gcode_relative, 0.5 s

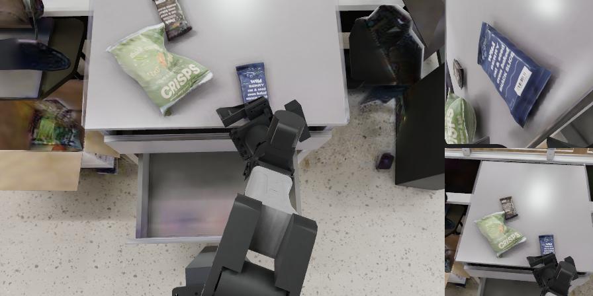R 378 -40 1, 76 23 -61, -52 -34 -78, 74. Camera 147 -13 742, 23 -2 -97, -8 -100 0

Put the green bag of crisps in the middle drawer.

G91 G1 X-0.2 Y-1.3 Z-0.2 A0.1 B-0.1 C0.0 S74.0
